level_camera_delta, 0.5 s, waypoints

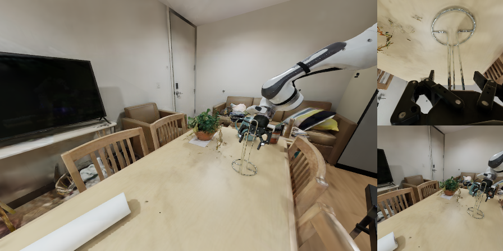R 302 317 505, -52 74 -43, 66 2 -75, 88. Camera 456, 0 37 93, 100 1 0

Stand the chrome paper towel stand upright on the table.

R536425525497500500501
